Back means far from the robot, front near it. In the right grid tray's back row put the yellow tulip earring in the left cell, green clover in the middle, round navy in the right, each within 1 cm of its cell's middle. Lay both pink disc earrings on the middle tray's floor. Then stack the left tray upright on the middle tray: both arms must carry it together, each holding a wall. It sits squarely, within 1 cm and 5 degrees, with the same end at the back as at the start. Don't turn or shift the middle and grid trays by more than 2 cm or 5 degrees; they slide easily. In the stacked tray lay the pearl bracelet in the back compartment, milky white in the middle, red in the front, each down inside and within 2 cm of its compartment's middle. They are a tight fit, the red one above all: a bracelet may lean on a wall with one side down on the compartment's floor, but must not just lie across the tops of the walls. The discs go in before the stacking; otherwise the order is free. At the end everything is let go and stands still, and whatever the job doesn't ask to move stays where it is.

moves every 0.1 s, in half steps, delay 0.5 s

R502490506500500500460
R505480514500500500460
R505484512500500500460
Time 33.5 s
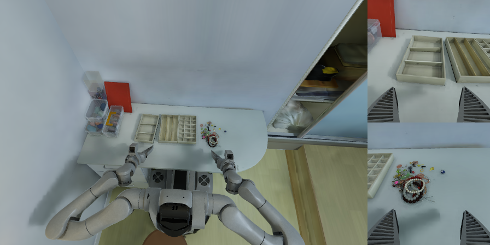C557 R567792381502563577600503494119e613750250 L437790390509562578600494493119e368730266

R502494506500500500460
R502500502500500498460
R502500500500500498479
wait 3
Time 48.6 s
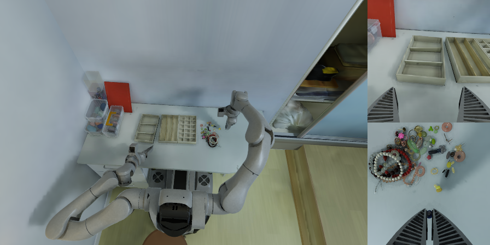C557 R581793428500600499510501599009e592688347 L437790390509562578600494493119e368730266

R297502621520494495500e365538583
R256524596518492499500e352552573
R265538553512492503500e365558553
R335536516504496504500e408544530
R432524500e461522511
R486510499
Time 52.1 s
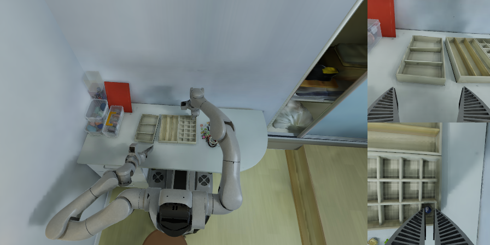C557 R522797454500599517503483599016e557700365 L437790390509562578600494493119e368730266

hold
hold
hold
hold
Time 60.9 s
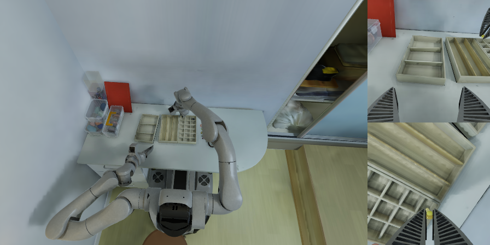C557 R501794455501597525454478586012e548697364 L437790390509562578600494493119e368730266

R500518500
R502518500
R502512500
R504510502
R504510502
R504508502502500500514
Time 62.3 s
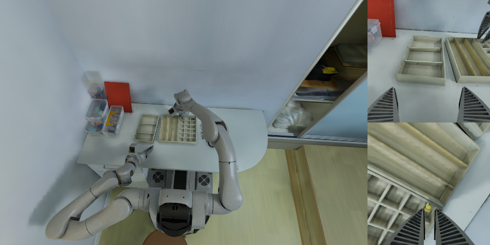C557 R500797454500597525454478586018e548698365 L437790390509562578600494493119e368730266

R500490500500514504508
R500492498500526506508
R498490498501532508506
R496490498501532508500
R498490502501530508500
R496492502501530508500e496512504
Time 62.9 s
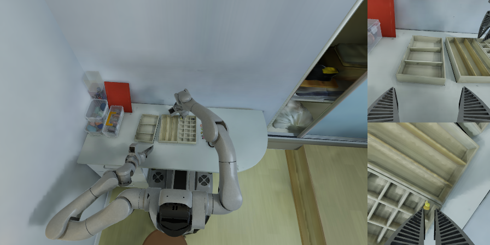C557 R501796455501597526456477587019e548698364 L437790390509562578600494493119e368730266

R496494500501532508500
R504496500501532508500
R500496498501532508500
R498494498501532508500
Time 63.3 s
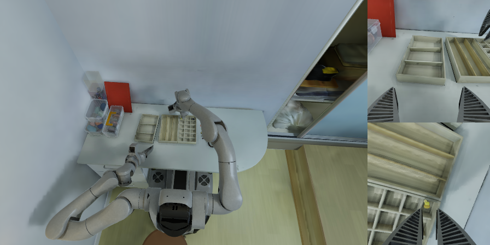C557 R501794455501597525477475594025e547697364 L437790390509562578600494493119e368730266

R496498498500518506500
hold
R498502498
R496502498
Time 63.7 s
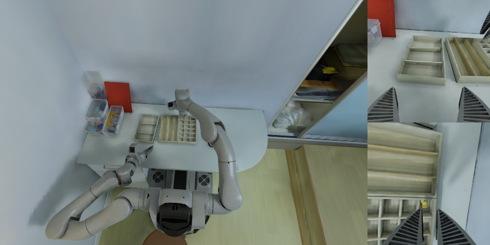C557 R501793455501597526500474597025e545699365 L437790390509562578600494493119e368730266

R496502498
R498502498
hold
hold
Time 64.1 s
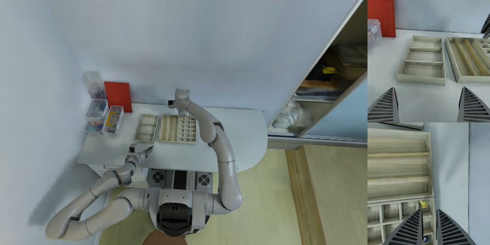C557 R501792455501596526511474596025e544700365 L437790390509562578600494493119e368730266

hold
hold
R512500497498506500500e502500500
R546504491494524502500e512496499
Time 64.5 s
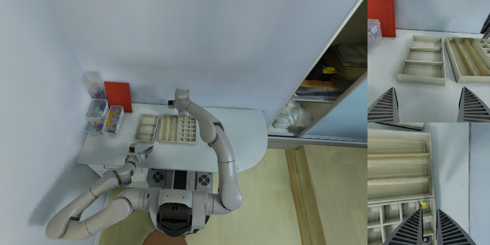C557 R501792455501597526511474596025e544700365 L437790390509562578600494493119e368730266

R591508478488544507500e528488500
R622506466484560507500e544482497
R633500452482568507500e550480495
R620500434481568509500e552478493
R608498429481562509500e552478491
R580494437482550507500e540484491
R548494461488532503500e522490495
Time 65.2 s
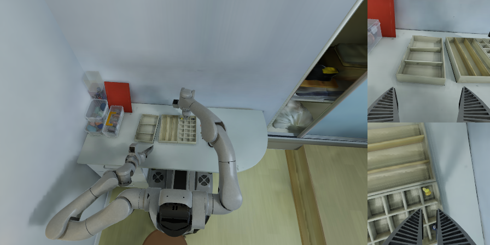C557 R512794451502598519533481593025e548699365 L437790390509562578600494493119e368730266

R519494487496512500500e508496497
R502496498
hold
R506496504
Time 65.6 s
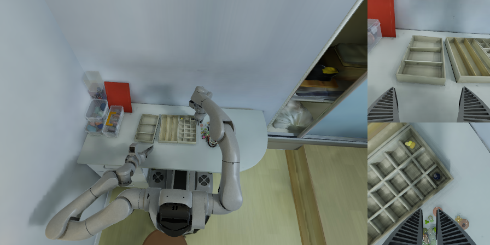C557 R534795437500600504571497570025e556696364 L437790390509562578600494493119e368730266

R504496502
R504496502
hold
hold
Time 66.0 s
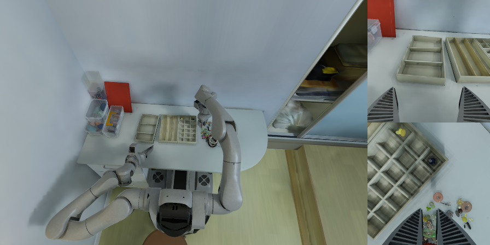C557 R538795433499600500578501563025e559695363 L437790390509562578600494493119e368730266

hold
R500512502
R500524500
R498534498
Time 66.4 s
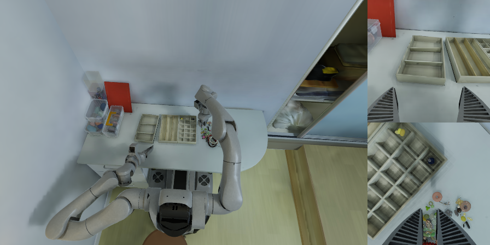C557 R538795434500600500578500563025e559695363 L437790390509562578600494493119e368730266

R496534496
R494526496e496498500
R494526498e494496500
R494524502
R494518500
R498514498
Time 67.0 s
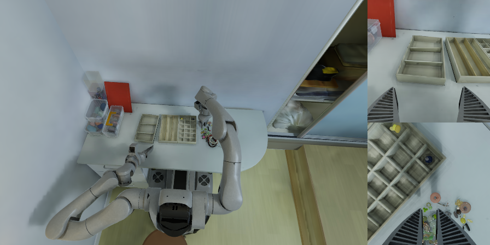C557 R539799434501600501578499563025e559696364 L437790390509562578600494493119e368730266

R496510498
R496508498
R496504498
R496504498500500502495
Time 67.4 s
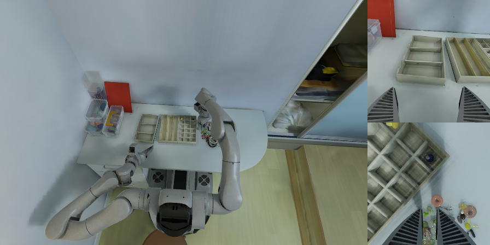C557 R539803434500600501578499563025e559697364 L437790390509562578600494493119e368730266

R496504500500500502495
R494502500500500502495
R496500500500500500495
R496502498500500500495
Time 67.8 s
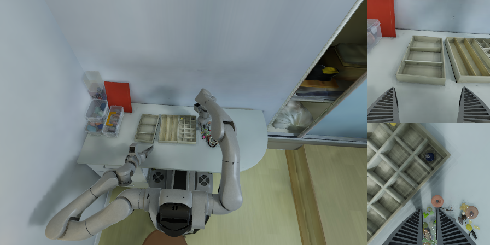C557 R539804434501600500578499563025e559697364 L437790390509562578600494493119e368730266

R498502498500500500495
R500502498500500500495
R500500498500500500495
R500500500500500500508
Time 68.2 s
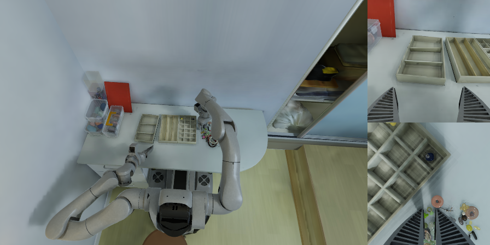C557 R539804434500600501578499563018e559697364 L437790390509562578600494493119e368730266

R500488500
R500476500
R504472502
R508470503500486498500
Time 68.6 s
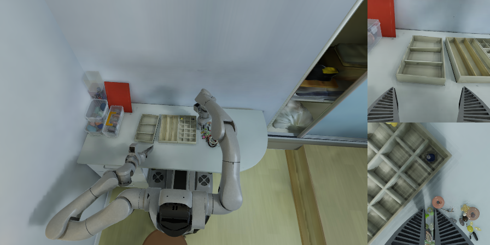C557 R538804434500600501578499563015e559697364 L437790390509562578600494493119e368730266

R510468503500474498500
R502474504502476500500e501468488
R502472504502474500500
R500468502500468500500
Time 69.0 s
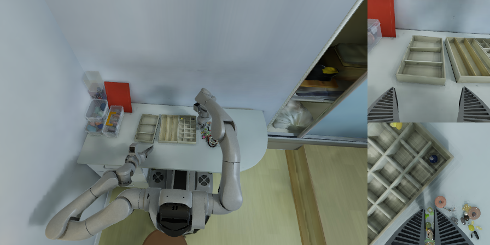C557 R537802433499600500577501563015e559696364 L437790390509562578600494493119e368730266

R502472504502474498500
R504484504502488498500
R506492502
R508496501
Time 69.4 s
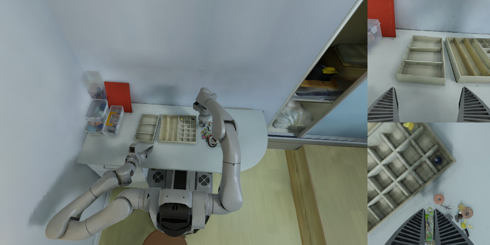C557 R538797433499600500567501574015e559691362 L437790390509562578600494493119e368730266

R508498503
R508498503
R508498503
R504498502
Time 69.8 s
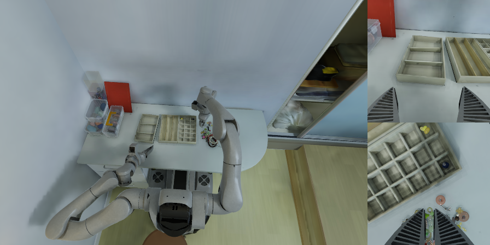C557 R537793433499600500556500583015e559687360 L437790390509562578600494493119e368730266

hold
hold
hold
hold
R491502517504492498500e494502502
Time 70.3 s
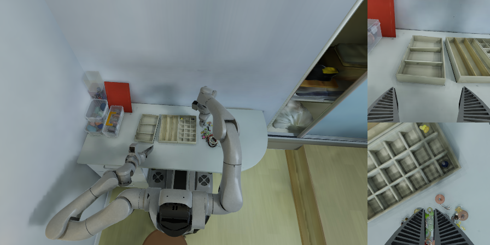C557 R538793434500600500556500583015e559687360 L437790390509562578600494493119e368730266

R463504554516468493500e478506505
R419506589527442490500e460510507
R374506596531430490500e448512507
R361506577528432492500e448514505
R390506543518452497500e462510504
R447504513506480500500e482506501
R484504501
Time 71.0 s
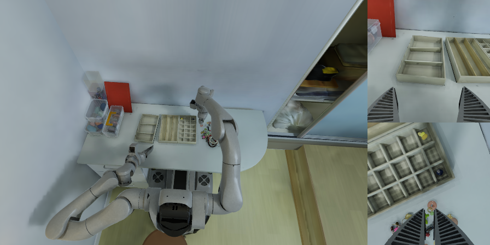C557 R534793442503600509543491590015e557688361 L437790390509562578600494493119e368730266

R494504498
R496504496
R496504498
R496502498
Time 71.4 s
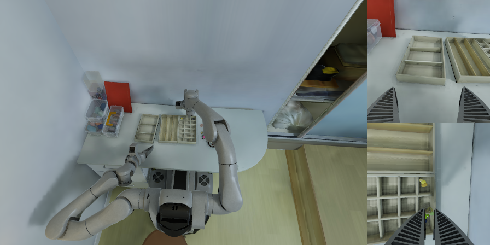C557 R513793455501597526506474596015e549689361 L437790390509562578600494493119e368730266

hold
hold
hold
R500508498
R500516498
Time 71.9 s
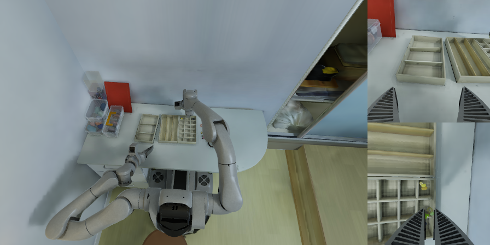C557 R512793455501597526505474596015e548690362 L437790390509562578600494493119e368730266

R500518500
R500516500
R500512500
R498508500
R498506500
R498504500500500500514e510510503
